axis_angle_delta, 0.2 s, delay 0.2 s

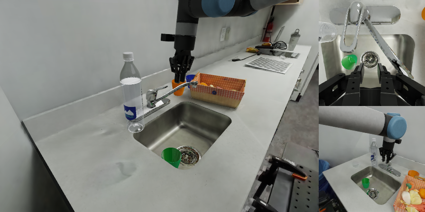R 602 -49 329, 0 12 -99, 0 -99 -12, 26. Camera 250 449 552, 59 -63 -50, -73 -68 -1

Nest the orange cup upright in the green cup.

position: 0.4 -0.5 0.8; rotation: -0.54 -0.83 0.12 0.3; gripper: 2.6
